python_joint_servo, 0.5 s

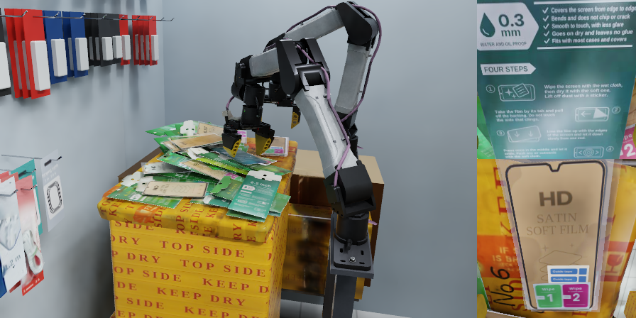R joints -16 83 55 -63 -2 70, 221 -286 75, 0 5 -100, -100 -7 -1, 94. L joints -54 135 116 -74 -10 -13, 286 -111 43, 11 14 -98, -64 -74 -18, 93. Camera 76 1036 513, 18 -90 -39, -98 -20 0
right.servo_j([-0.282, 1.442, 0.955, -1.094, -0.043, 1.217])
right.gripper.move(0.094)
left.servo_j([-0.940, 2.349, 2.019, -1.290, -0.175, -0.228])
left.gripper.move(0.093)

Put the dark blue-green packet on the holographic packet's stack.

right.servo_j([-0.282, 1.442, 0.955, -1.094, -0.044, 1.217])
left.servo_j([-0.942, 2.384, 2.024, -1.282, -0.179, -0.231])
left.gripper.move(0.094)
